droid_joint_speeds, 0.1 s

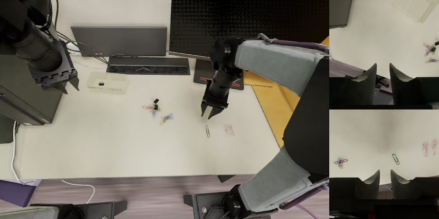R joints 2 106 76 -62 -1 27, 295 -199 68, -3 2 -100, -43 -90 0, 23. L joints -6 90 90 -70 -11 -26, 321 215 213, 36 15 -92, 38 -93 -1, 27. Camera 57 -5 544, 48 -8 -87, -7 -100 5

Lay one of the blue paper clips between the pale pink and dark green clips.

[0.37, 0.20, 0.26, -0.07, 0.00, 0.80, 0.72, 0.00, 0.00, 0.00, 0.00, 0.00, 0.00, 0.70]
